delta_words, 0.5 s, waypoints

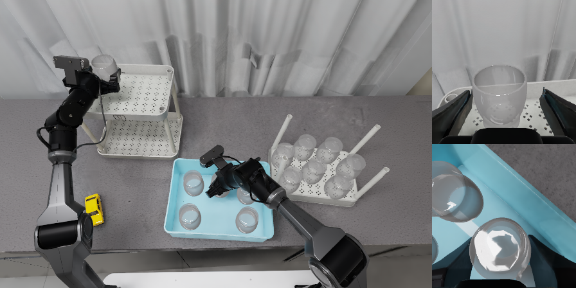R 17 780 333, -26 91 32, 76 -1 65, 60. L -337 542 590, 13 22 97, 99 1 -14, 82. Camera 852, 0 85 52, 100 0 0

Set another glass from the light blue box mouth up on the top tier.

R left 27 up 170 near 2 tipaway 7 cw 14 tipleft 28 close 11 L right 26 up 42 near 122 tipnear 9 cw 2 tipright 22 open 1
